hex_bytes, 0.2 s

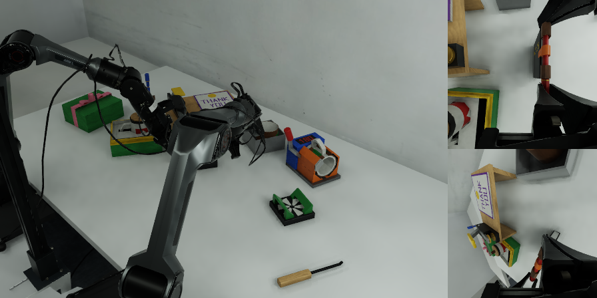R -13 660 1060, -30 76 57, 31 64 -70, 0. L -145 654 1025, 38 92 10, 25 0 -97, 14. Camera 738, 0 54 84, 100 1 0

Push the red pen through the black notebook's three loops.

85082669A7F585C7ECFEE8087F97EC800800800A7F
